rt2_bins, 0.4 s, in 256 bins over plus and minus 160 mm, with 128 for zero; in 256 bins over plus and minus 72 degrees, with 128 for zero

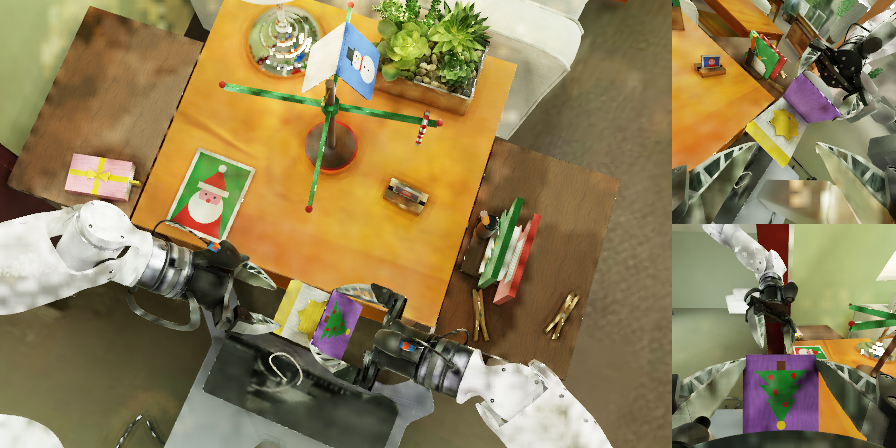R 312 -15 225, 0 96 -29, 100 0 -1, 95. L 298 87 195, 11 -82 -56, -69 -47 55, 78. Camera 224 -60 1336, 20 9 -98, 39 -92 0

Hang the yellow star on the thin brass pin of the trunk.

0 128 128 128 128 128 128 127 127 114 124 147 110 116 72
